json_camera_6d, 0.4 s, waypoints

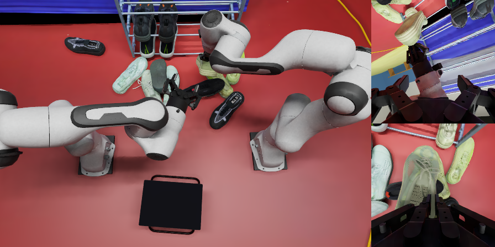R 131 -293 1142, 13 17 98, 97 -23 -9, 7. L 4 -161 947, 28 -82 50, -87 -44 -23, 85. Camera 1293, 1 -32 -95
{"right": {"position": [0.131, -0.293, 1.142], "rotation": [-0.209, -0.958, 0.195, 0.969, -0.230, -0.093], "gripper": 0.007}, "left": {"position": [0.004, -0.161, 0.947], "rotation": [-0.413, 0.370, 0.832, -0.865, -0.445, -0.232], "gripper": 0.085}}

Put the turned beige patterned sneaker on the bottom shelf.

{"right": {"position": [0.084, -0.298, 1.164], "rotation": [-0.296, -0.951, -0.086, 0.937, -0.271, -0.222], "gripper": 0.000}, "left": {"position": [0.005, -0.161, 0.947], "rotation": [-0.414, 0.371, 0.831, -0.864, -0.447, -0.231], "gripper": 0.085}}
